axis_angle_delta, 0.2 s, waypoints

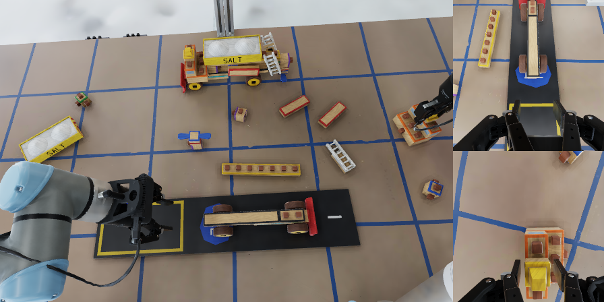R 590 -559 65, 0 0 -100, -26 96 0, 50. L 330 142 142, 1 -48 -88, -100 -1 0, 54. Camera 197 -27 807, 40 4 -92, -3 -100 -6

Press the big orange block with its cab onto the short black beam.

right position: 0.0 -0.1 -0.6; rotation: 0.11 -0.13 -0.99 0.3; gripper: 5.0
left position: 0.1 0.0 0.0; rotation: -0.60 0.56 0.57 0.3; gripper: 5.4
